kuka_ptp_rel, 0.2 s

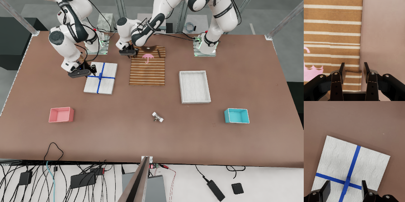R joints 50 -18 -35 -147 -14 132 12, 410 -419 203, 1 0 -100, 24 -97 0, 56. L joints -78 43 0 -88 0 130 -80, 141 -163 66, -1 2 -100, 3 -100 -2, 40. Camera 872 33 1034, -31 -1 -95, -2 100 0

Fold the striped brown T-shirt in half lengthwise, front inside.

L: PTP_REL {A1 -0.02, A2 0.97, A3 0.00, A4 0.24, A5 0.00, A6 0.72, A7 -0.03}
L: GRIP(39.5)
